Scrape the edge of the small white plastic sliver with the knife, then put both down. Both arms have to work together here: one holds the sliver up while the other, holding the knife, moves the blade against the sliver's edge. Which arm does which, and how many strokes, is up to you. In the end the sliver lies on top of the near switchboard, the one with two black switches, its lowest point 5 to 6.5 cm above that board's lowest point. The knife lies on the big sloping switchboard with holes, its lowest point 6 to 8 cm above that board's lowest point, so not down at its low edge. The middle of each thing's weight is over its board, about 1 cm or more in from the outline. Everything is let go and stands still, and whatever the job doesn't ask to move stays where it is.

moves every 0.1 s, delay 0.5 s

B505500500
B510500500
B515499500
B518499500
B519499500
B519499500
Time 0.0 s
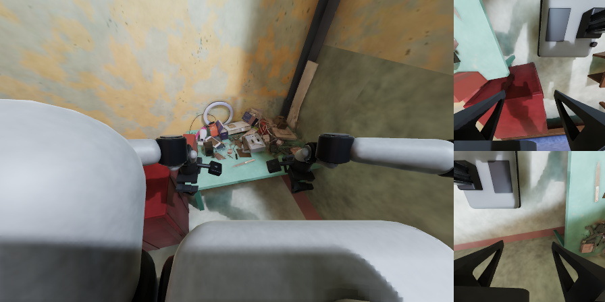C546 R564614319501600500503500600089e617527267 L470615317499600499502499400089e417527266

B519499500
B519499500
B519498500
B519498500
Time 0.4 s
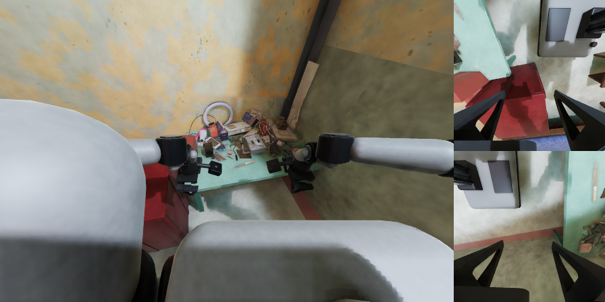C546 R561620322501600500504500600089e614532270 L467621321499600499501499400089e413532270

B519498500
B519498500
B519498500
B519498500
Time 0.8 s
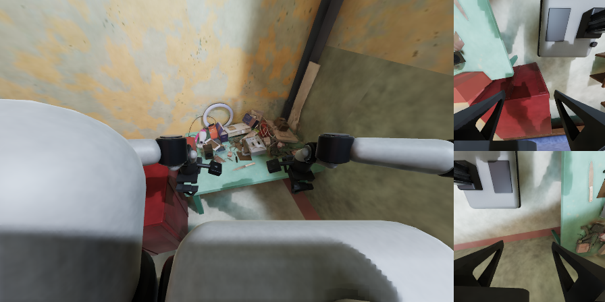C546 R564616320501600500504500600089e617528268 L470617319499600499501499400089e416528268

B519499500
B519499500
B519499500
B519498500
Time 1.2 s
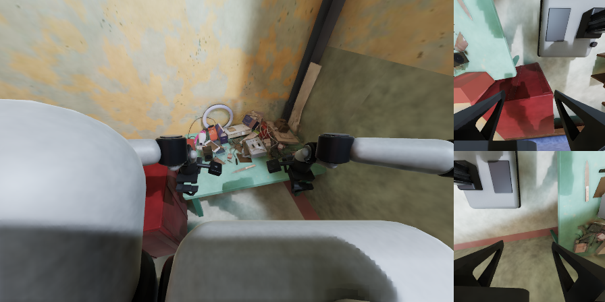C545 R563611322501600500503500600089e616523269 L469612321499600499501499400089e415523270

B519498500
B519498500
B519498500
B519499500
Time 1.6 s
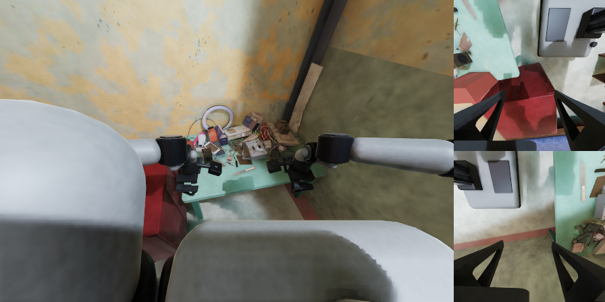C545 R563615322501600500504500600089e616527269 L469616322499600499500499400089e415527271

B519499500
B519499500
B519498500
B519498500
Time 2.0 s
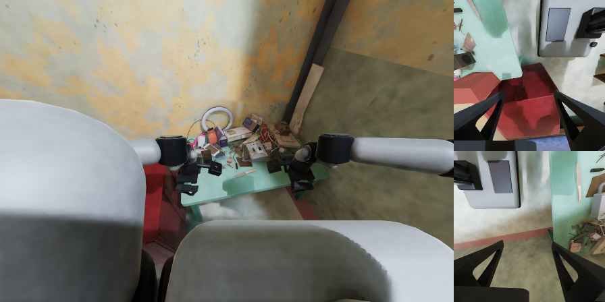C546 R562616320501600500505500600089e614529267 L468617320499600499500499400089e413528270

B519498500
B519498500
B519498500
B519498500
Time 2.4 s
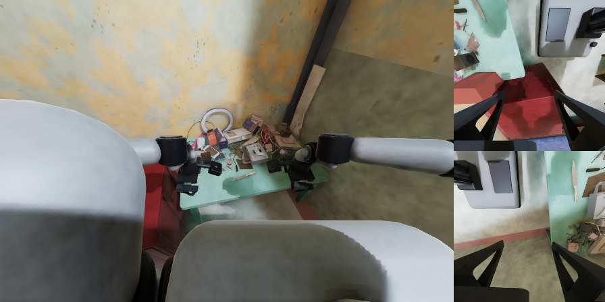C546 R562618321501600500502500600089e616531269 L468619318499600499503499400089e415530266

B519498500
B519499500
B520499500
B520499500
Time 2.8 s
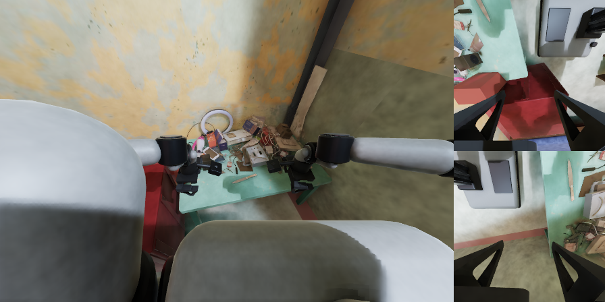C546 R561615322501600500503500600089e614527269 L467616320499600499501499400089e414527269

B520498500
B519498500
B519498500
B519498500
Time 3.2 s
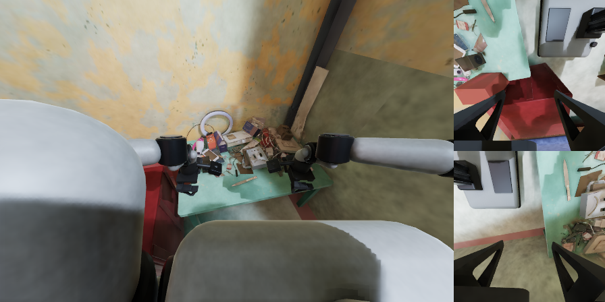C546 R561617320501600500503500600089e614530268 L467618319499600499501499400089e413529268

B519499500
B519499500
B519499500
B519498500
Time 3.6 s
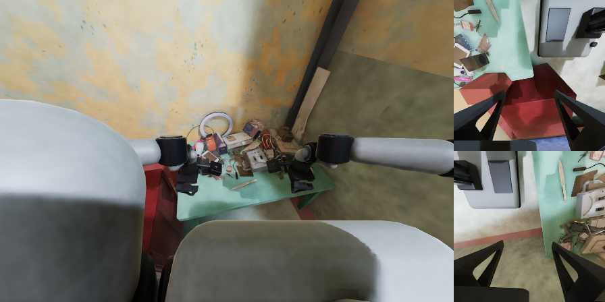C545 R564614325501600500503500600089e617526273 L470615324499600499501499400089e416526272

B519498500
B519498500
B519498500
B519498500
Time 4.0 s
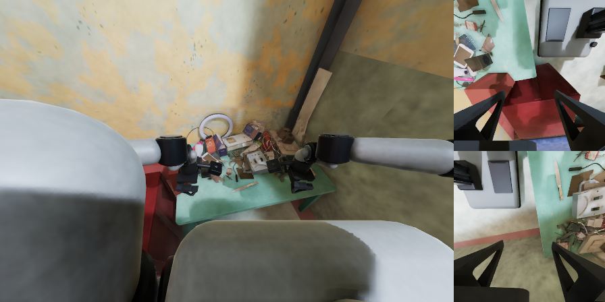C546 R567618322501600500503500600089e621530270 L473619320499600499502499400089e420530269

B519498500
B519498500
B519499500
B519499500
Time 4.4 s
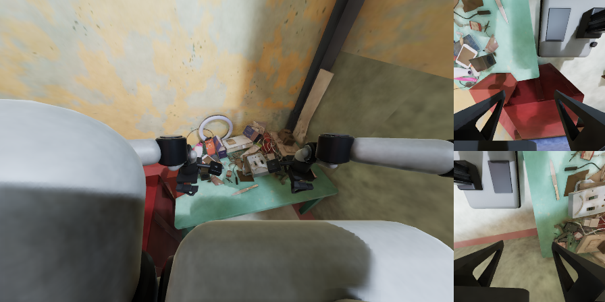C546 R562616323501600500503500600089e616529271 L469617321499600499502499400089e415528269

B519499500
B519498500
B519498500
B519498500
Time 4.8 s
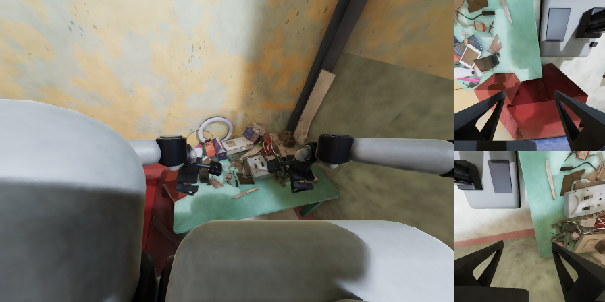C546 R563617321501600500503500600089e616529269 L469618320499600499502499400089e416529268

B519498500
B519499500
B519499500
B519499500
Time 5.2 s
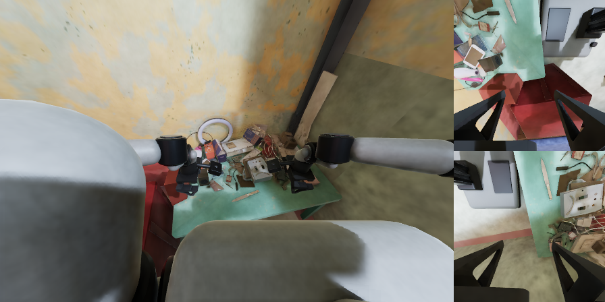C545 R566617321501600500503500600089e619529269 L472618319499600499502499400089e418529267

B519498500
B519498500
B519498500
B519498500
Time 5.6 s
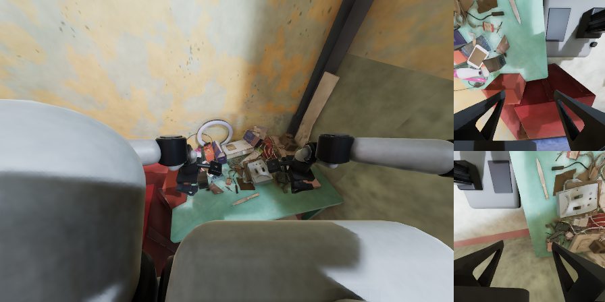C546 R563618322501600500504500600089e616530269 L469619322499600499500499400089e415530271

B519498500
B519498500
B519499500
B519499500
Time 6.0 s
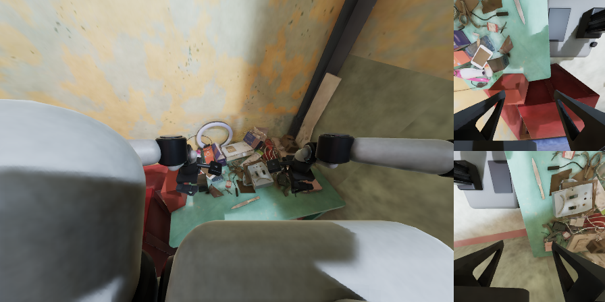C546 R563616320501600500503500600089e617528268 L470617318499600499502499400089e416528266

B519499500
B519498500
B519498500
B519498500
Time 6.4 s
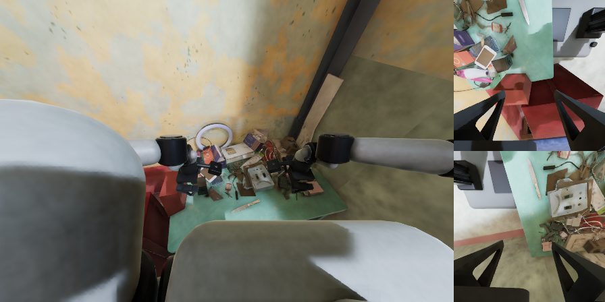C546 R562618322501600500503500600089e616531270 L469619321499600499501499400089e415530270

B519498500
B519498500
B519498500
B519499500
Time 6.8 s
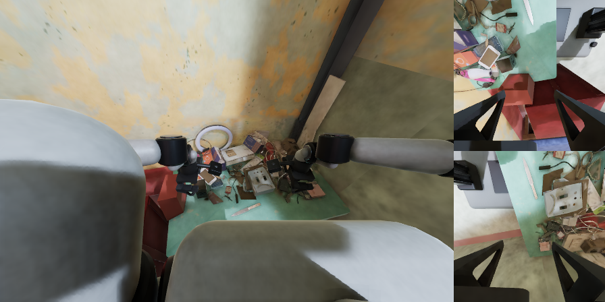C546 R563617319501600500503500600089e617529267 L470618318499600499501499400089e416529266

B519499500
B519499500
B519498500
B519498500
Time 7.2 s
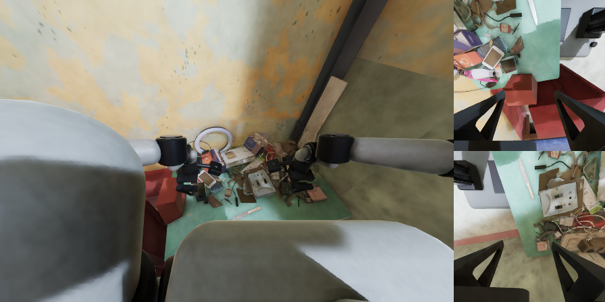C546 R563615316501600500503500600089e616527263 L469616314499600499502499400089e416527263

B519498500
B520498500
B520499500
B519499500
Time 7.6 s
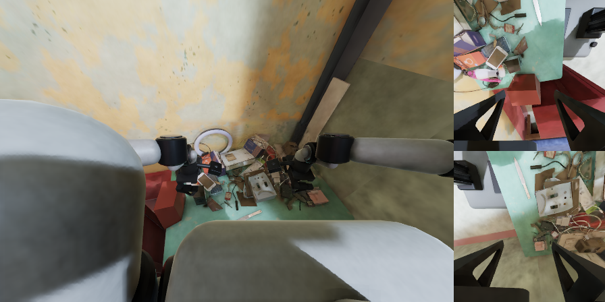C546 R565615323501600500504500600089e619527271 L472616322499600499501499400089e418527271

B519499500
B519498500
B519498500
B519498500
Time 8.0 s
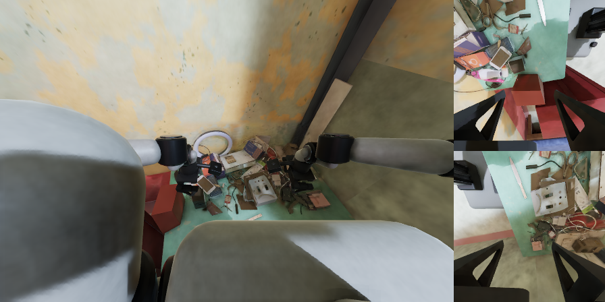C546 R564620325501600500502500600089e618532273 L470621322499600499503499400089e417532270

B519498500
B519498500
B519498500
B519499500
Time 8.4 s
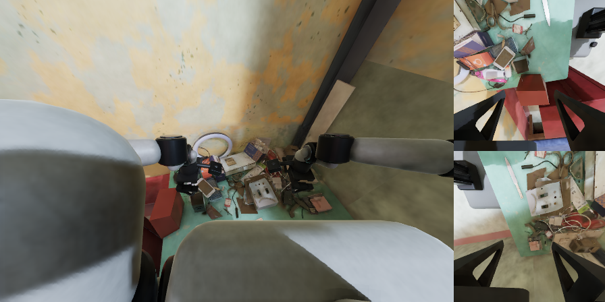C545 R565615321501600500505500600089e618528267 L472616321499600499500499400089e417527270

B519499500
B519499500
B514499500
B509499500
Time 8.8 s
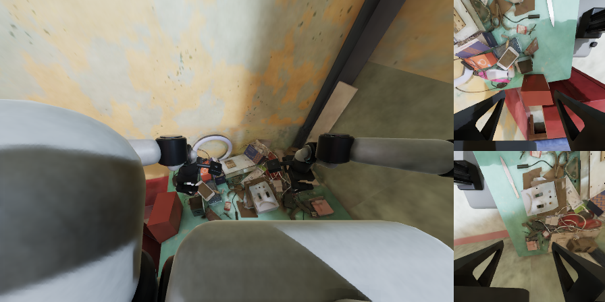C546 R562617321501600500503500600089e615529269 L468617319499600499502499400089e415529267

hold
hold
hold
hold
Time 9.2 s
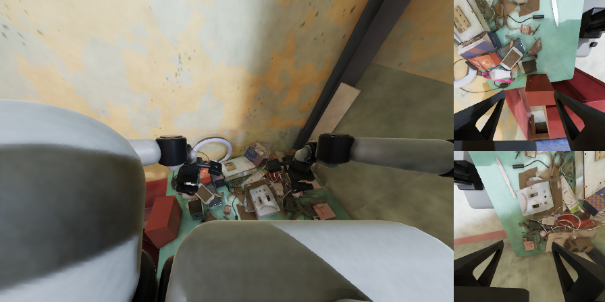C546 R562614320501600500503500600089e615527267 L468615318499600499501499400089e415526266

R494506494500498499469 L504506504500508500460
R488513487500496498469 L508513508500516500460
R483517483500494498483 L510517509499519500460
R482516484501494499500 L511516509499519500473
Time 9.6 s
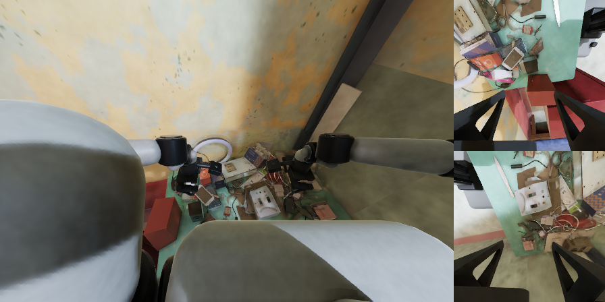C546 R559615318501600500503500600089e612528266 L465616316499600499501499400089e411528265

R483515485501494498500e491505514 L510515510500519500488e508501513
R483516484500494498500e489504516 L510515509500519500500e508501513
R484513488501494498500 L510513513501518500500
R485512491502495498500 L512513514501519500500
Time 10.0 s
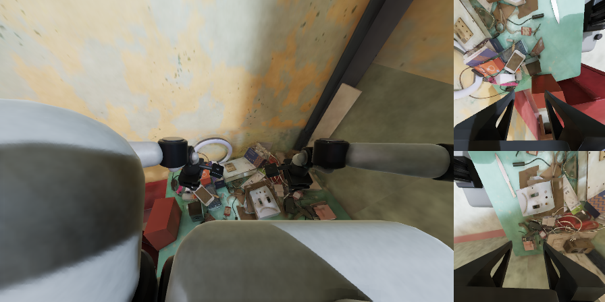C546 R556620314504600500499500600056e611530268 L467621319499600499483499401038e412529267

R485515486501495498500 L511515511500519500500
R484516485501494498500 L511515510500519500500
R484517484500494498500 L510516510499518500500
R484517485500494498500e484514518 L511516511499518500500
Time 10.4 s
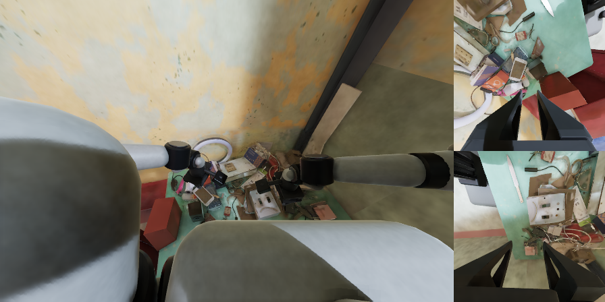C546 R548626307506600501490500600056e608534273 L471627323499600499457498410026e415531271

R484516485501494498500e483514518 L511516510500519500500
R484515484501494497500 L512516509500519499500
R484515488501494498500 L512516510500518499500
R484518485500494498500 L512515512500518499500
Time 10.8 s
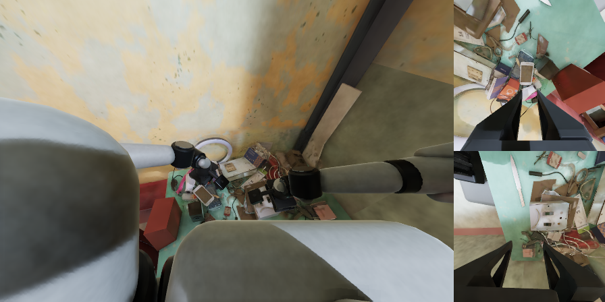C546 R542633300509600502482499598056e603540279 L476634328499600499432498427026e418536277

R487520485500493497500 L513515511500519499500
R486521486501492498500 L513515511500519499500
R487521489501495499500 L512515510500519499500
R488523489500497499500 L513515510500519499500
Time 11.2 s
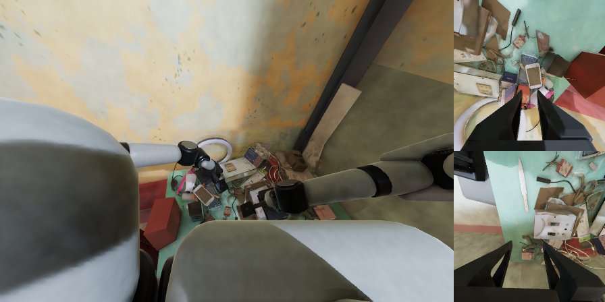C546 R537638295512599504475499597056e597546285 L479640331498600499416498446026e422540282

R491524491 L512514509500518499500
R492525491 L512514508500518499500
R495526493 L510513507500519499500
R495527495 L510512507500519499500
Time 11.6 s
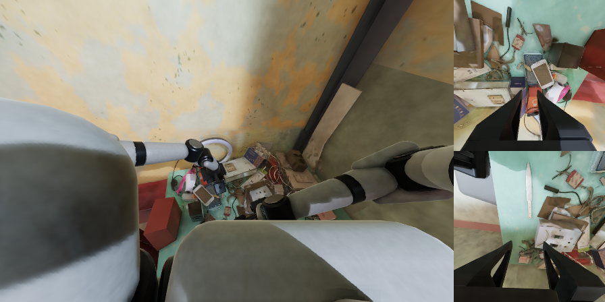C546 R532646290515599506467500594056e590555288 L483646335499600499404498471026e427545287

R496527497 L510512506500518499500
R495526498 L510513506500518499500
R495522501e492511499 L511523506500510499500
R495519500e492509500 L512531507
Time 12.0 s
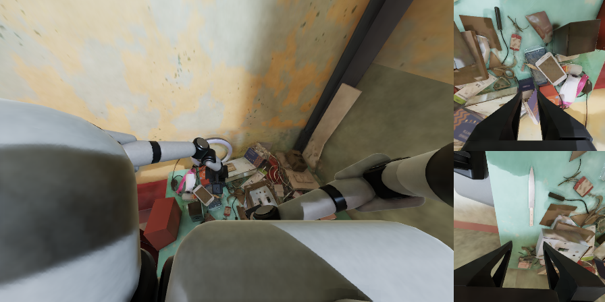C546 R530656287517598506466500594056e586563288 L486652338499600499400499498026e434550292

R496516500 L511533503
R496510500 L509521501
R497508501 L507516500
R496508502 L504517500
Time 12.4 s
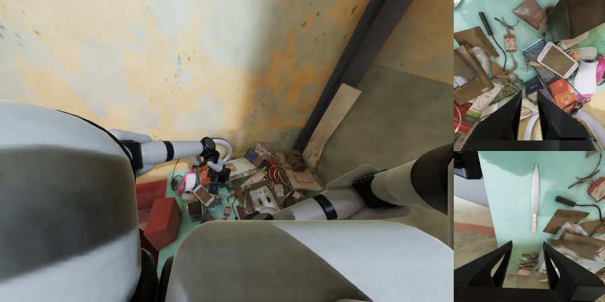C546 R530668286517598506465500594056e584570286 L489659342498600500402498521026e442556296

R497508501 L502518499
R496507500 L502515498
R495506502 L503511500
R496504502 L503508500
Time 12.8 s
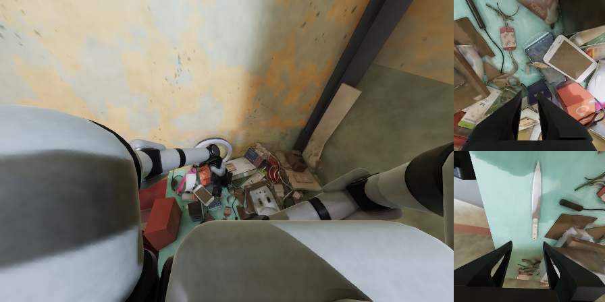C546 R530672286517598505465501594056e582572286 L491668343499600500402499521026e448562297

R496503502 L502507499
R497503502 L502506500
R497503502 L501506500
R496503502 L502506500
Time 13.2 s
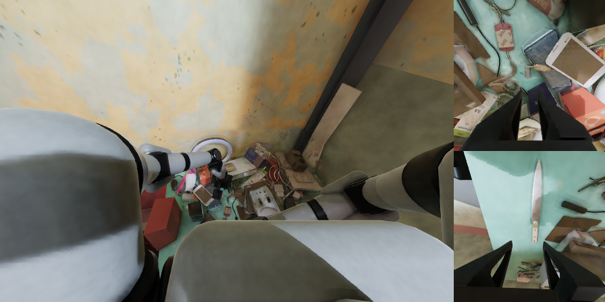C546 R530675286517598505466501594056e582574285 L491674343499600500402499521026e451566297

R496503501 L502506499
R496502502 L501505500
R496501502 L501502500
R496501502
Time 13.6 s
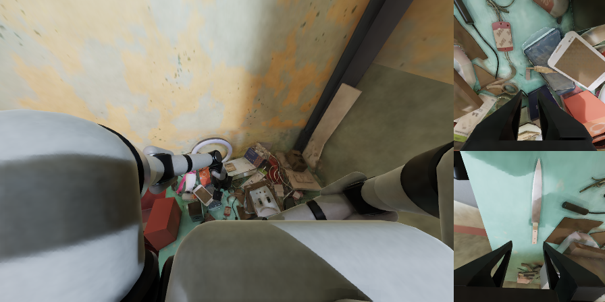C546 R530676286517598505466501594056e581574285 L491676343499600499402499521026e453567297

R497500501
R497500501
R498500501
R498500501
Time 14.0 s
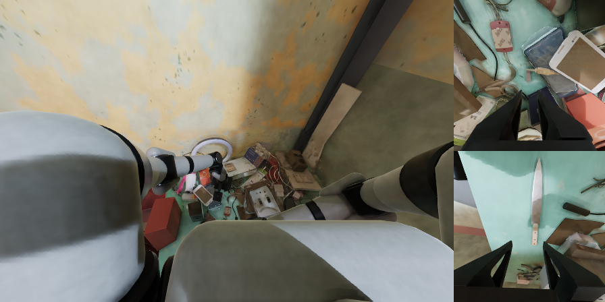C546 R530677286517598505465501594056e581575284 L491678343499600499402499521026e454568297

hold
hold
hold
R501509500499499503500 L502509500499501499500
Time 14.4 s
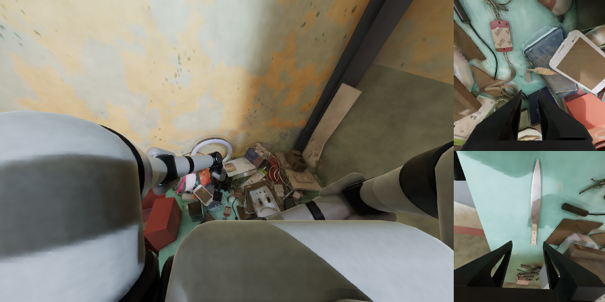C546 R530677286516599505465500594056e581575284 L491678343499600499402499521026e454568297

R502515499499499506500 L503516499
R508516499498500505500 L503517497499502500500
R510510497 L504510497
R506508499 L503506499
R503508500 L501507500
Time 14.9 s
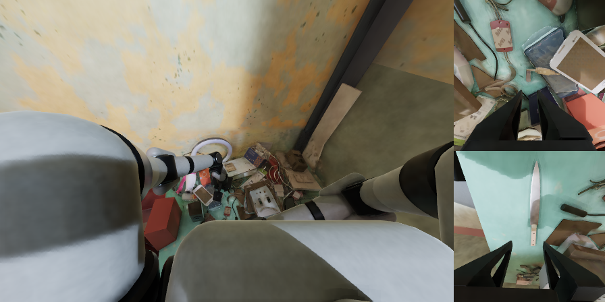C546 R527678286513599505464500593056e582575284 L492679343500600500402500521026e455569297

R503508500 L500509499
R501506500 L502507498
R501506500 L503505499
R500506500 L501505500
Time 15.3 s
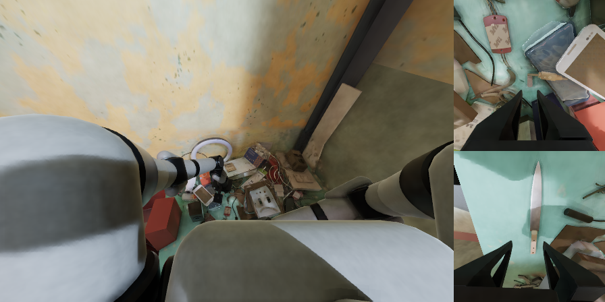C546 R530682286509600504464500593056e584576282 L493683343501600499403501523026e461571298

R501505500 L500506500
R501505500 L501506500
R501504500 L502503500
L502501500
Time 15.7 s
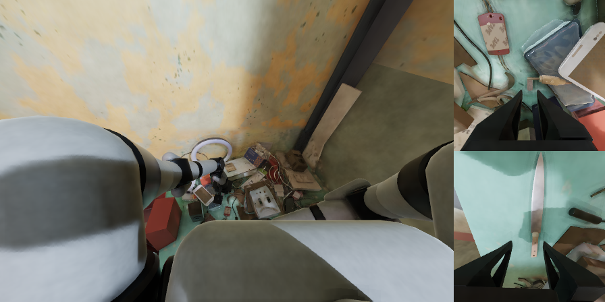C546 R530685286509600504464500593056e583577281 L493686342500600498403501523026e464573298

hold
hold
hold
hold
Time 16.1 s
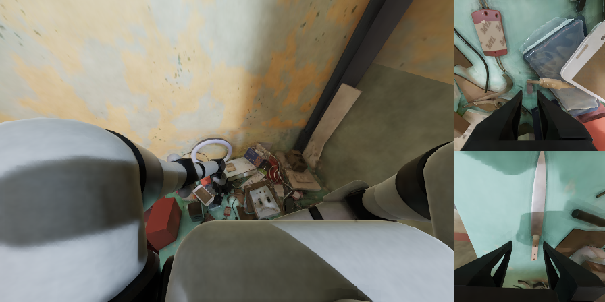C546 R531687286509600503464500593056e583578281 L492688342500600498403501523026e466573298

R501501501 L500502500
R502502501 L499503500
R502503501 L500504500
R501505500 L500505500
R501504499 L502504499
R500503499 L502504499
R500503500 L501504500
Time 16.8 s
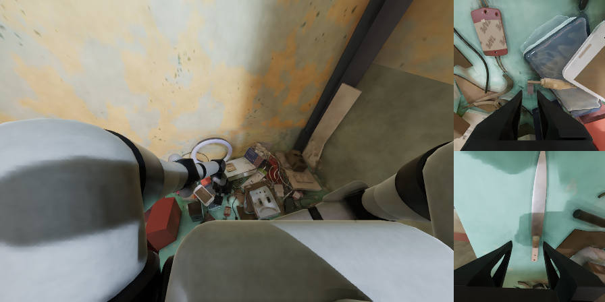C546 R531688287509600504464500593056e583578281 L492689342500600498403500523026e467574298

R500502500 L501503500
L501503500
L501503500
L501503500
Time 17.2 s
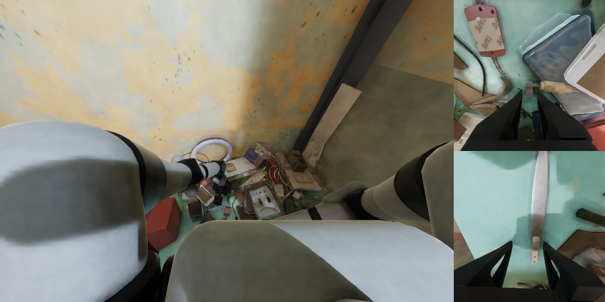C546 R531689286509600503464500593056e582579281 L492690342500600498403501523026e470574298

L501503500
L501503500
L501503500
L500503500
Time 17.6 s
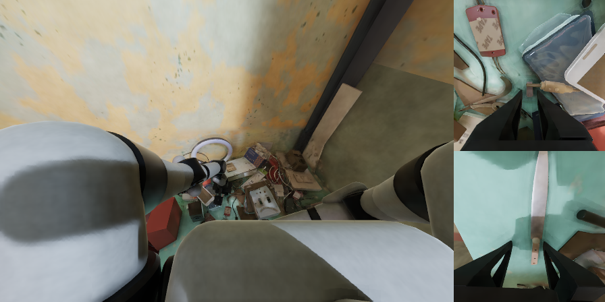C546 R531690287509600503464500593056e582579280 L492690342500600497403501523026e471574298

R500500500500500500470 L501503500
R500500500500500500470 L501503500
R501501500500500500472 L501503500501500500488
R501502500500500500490 L501503500501500500488
R501502500500500500490 L500501499501499500487
R501502499500500500494 L498500500501499501494
R502501498500500499488 L498500500501500501488
R502500499500500499489 L498500500500501501489
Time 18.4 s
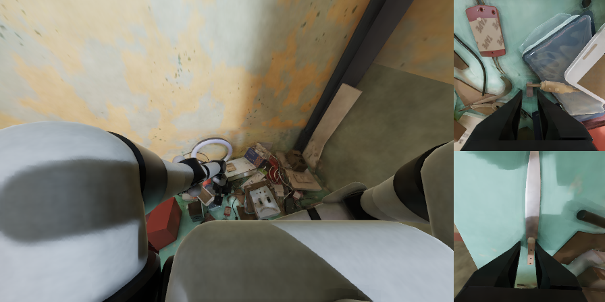C546 R531690287509600504464500593019e582579280 L492690343501600497403501523022e471574298

R502499498500500500490 L498500501500501501490
R502500499 L498500500500500501490
R502500499 L498501498
R502500498
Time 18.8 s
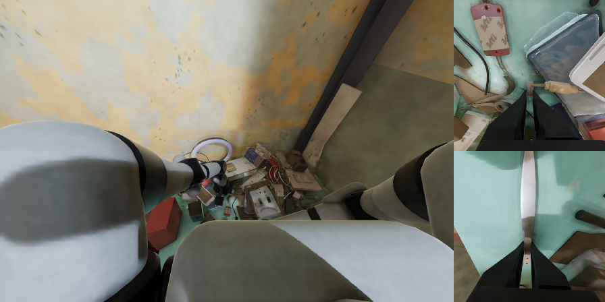C546 R531690287509600504464499593011e582579280 L493690342501600498403502522010e470574298

R502500498
hold
R501484500 L502478501
R501467500 L503455502
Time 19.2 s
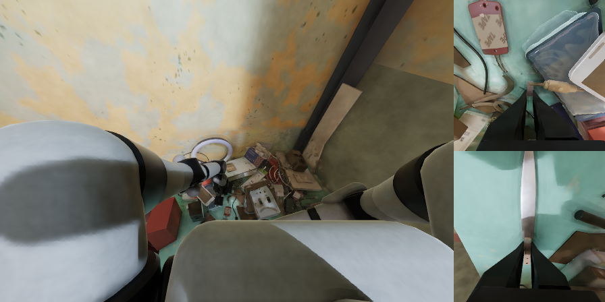C546 R531690287508600505464499593011e582579280 L493690343501600498402502522010e470574298

R503460502 L496445507500498500490
R506461503 L487448512500494499490
R506462501 L488465504495490498490
R505462501 L493475497491487495490
